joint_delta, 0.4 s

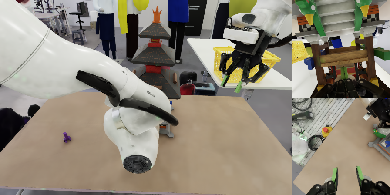R joints 40 -27 -23 -122 11 90 -110, 353 -248 315, -25 28 -93, 75 66 0, 42. L joints -32 3 -26 -140 115 123 36, 450 0 144, 96 -11 -24, 11 99 0, 0. Camera -101 18 577, 82 1 -57, 3 -100 2

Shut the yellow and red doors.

R500500500500500500500499 L474502480464531372451553
